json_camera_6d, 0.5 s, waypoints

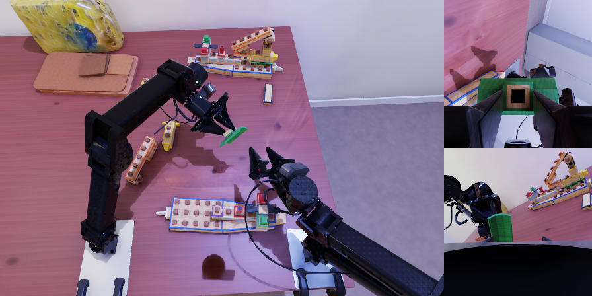R 106 8 745, -45 -74 49, 75 -1 66, 70. L 19 -49 777, 76 61 22, 57 -47 -68, 31. Camera 851, 0 -47 -88
{"right": {"position": [0.106, 0.008, 0.745], "rotation": [0.490, -0.667, -0.561, 0.747, -0.010, 0.665], "gripper": 0.070}, "left": {"position": [0.019, -0.049, 0.777], "rotation": [0.310, -0.641, 0.703, 0.571, -0.465, -0.676], "gripper": 0.031}}

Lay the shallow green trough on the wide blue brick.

{"right": {"position": [0.096, -0.002, 0.739], "rotation": [0.499, -0.625, -0.601, 0.697, -0.123, 0.707], "gripper": 0.071}, "left": {"position": [0.041, -0.057, 0.766], "rotation": [0.319, -0.546, 0.775, 0.523, -0.581, -0.624], "gripper": 0.000}}
